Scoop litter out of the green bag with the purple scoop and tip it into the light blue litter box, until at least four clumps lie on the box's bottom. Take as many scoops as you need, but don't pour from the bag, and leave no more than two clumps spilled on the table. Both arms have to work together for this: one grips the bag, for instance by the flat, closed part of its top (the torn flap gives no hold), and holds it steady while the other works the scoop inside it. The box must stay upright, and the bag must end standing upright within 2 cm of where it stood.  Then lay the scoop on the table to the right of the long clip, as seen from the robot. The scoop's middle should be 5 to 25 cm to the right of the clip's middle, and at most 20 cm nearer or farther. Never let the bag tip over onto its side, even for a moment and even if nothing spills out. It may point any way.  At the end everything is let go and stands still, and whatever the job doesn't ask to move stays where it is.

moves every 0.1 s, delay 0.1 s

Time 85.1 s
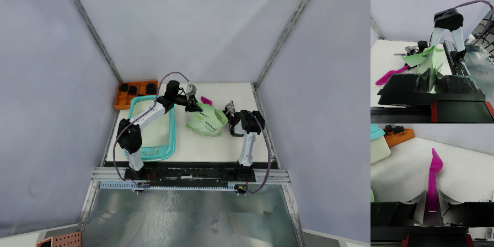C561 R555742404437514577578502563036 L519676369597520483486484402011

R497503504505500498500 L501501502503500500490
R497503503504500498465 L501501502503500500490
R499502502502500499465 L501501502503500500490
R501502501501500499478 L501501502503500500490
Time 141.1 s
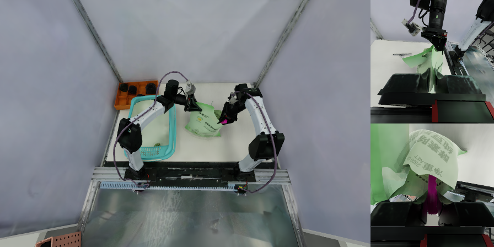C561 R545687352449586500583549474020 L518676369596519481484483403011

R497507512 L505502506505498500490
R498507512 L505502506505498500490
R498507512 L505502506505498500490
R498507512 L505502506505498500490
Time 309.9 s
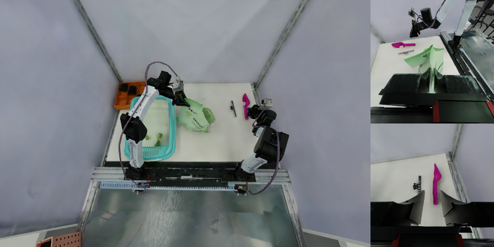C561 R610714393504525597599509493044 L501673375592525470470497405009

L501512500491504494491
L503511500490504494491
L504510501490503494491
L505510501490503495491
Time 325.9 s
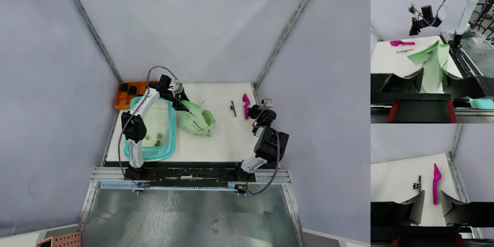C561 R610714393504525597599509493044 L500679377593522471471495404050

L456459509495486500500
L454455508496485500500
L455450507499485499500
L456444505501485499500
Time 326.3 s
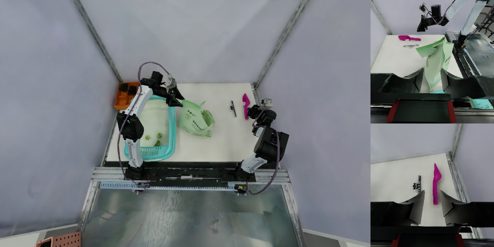C561 R610714393504525597599509493044 L490676384595525482483491402050

L465445499501488498500
L474449493501491497500
L484457487499495496500
L490463486499497496500
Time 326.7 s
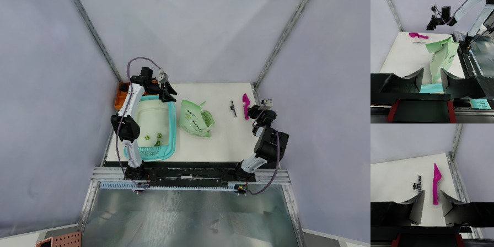C561 R610714393504525597599509493044 L481670388596528493495493400050

L492465486500498496500
L492466487500499496500
L492466487501499495500
L493466486501499495500
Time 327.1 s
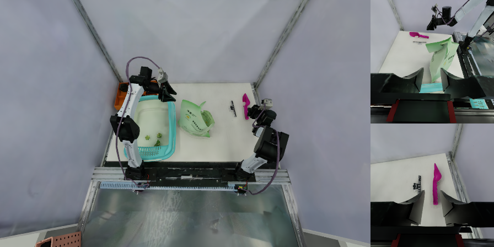C561 R610714393504525597599509493044 L481669388596528494496492400050

L494473487500499495500
L496478488499500496500
L500487491498502496500
L502498496497502497500
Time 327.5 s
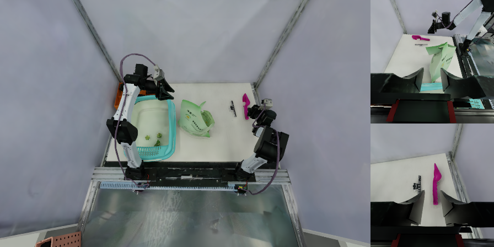C561 R610714393504525597599509493044 L479661385596526497498495400050

L502503500497501498500
L501505503
L501506503
L501506504
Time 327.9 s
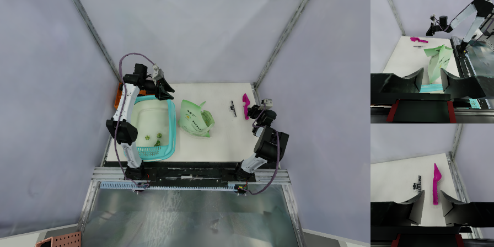C561 R610714393504525597599509493044 L479659384597524495497493400050

L500507504
L500505504
L500504503
L500504503
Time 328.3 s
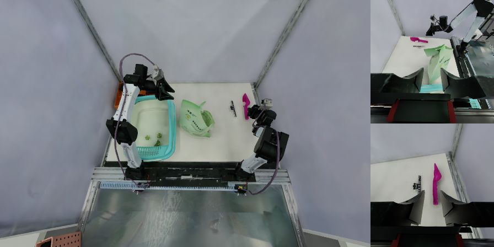C561 R610714393504525597599509493044 L479660384597523495497493400050

L500504502
L500503502
L500502501
hold
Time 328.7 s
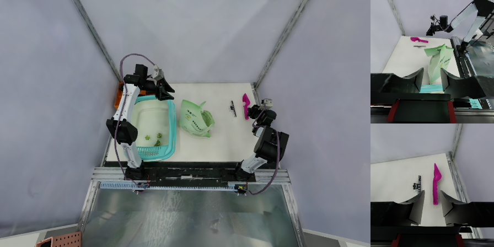C561 R610714393504525597599509493044 L479661385597523495497493400050

hold
hold
hold
hold
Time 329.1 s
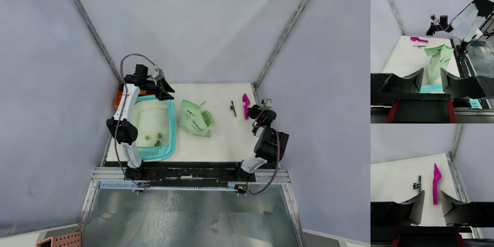C561 R610714393504525597599509493044 L479661385597524495497492400050

hold
hold
hold
hold
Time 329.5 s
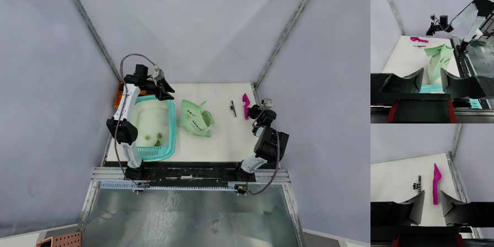C561 R610714393504525597599509493044 L479661385597524495497492400050

hold
hold
hold
hold
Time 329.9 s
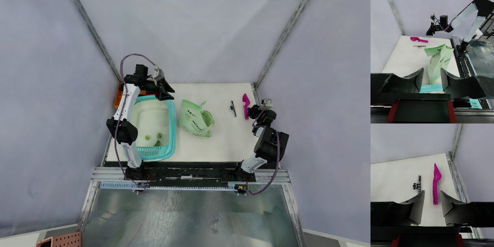C561 R610714393504525597599509493044 L479661385597524495497492400050

done
